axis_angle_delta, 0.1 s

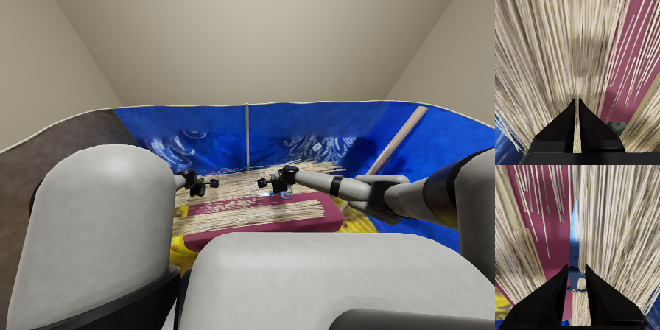R 498 -100 47, 10 1 -99, 99 11 11, 28. L 481 317 23, 4 1 -100, -98 -18 -4, 5. Base. Camera 63 58 697, 69 0 -72, 0 -100 0

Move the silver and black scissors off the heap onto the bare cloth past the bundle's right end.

right position: -0.3 -0.3 -0.6; rotation: -0.55 0.49 -0.67 0.5
left position: 0.0 0.0 0.0; gripper: 0.4
base: 0.0 0.0 0.0
